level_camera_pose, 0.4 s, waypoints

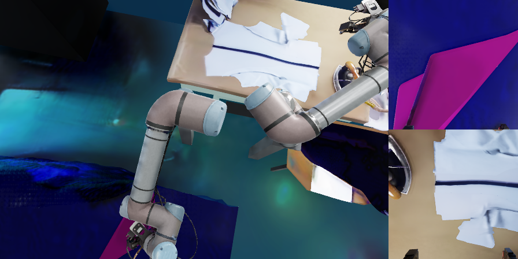R 683 832 646, 11 88 46, -97 0 23, 87. L -232 1071 -197, -46 89 6, -86 -42 -29, 87. Camera 1280, 0 97 25, 100 0 0
R671708411511588546403500523087 L442768201454589506414458471087

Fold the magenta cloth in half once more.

L443740204453587515422468446088
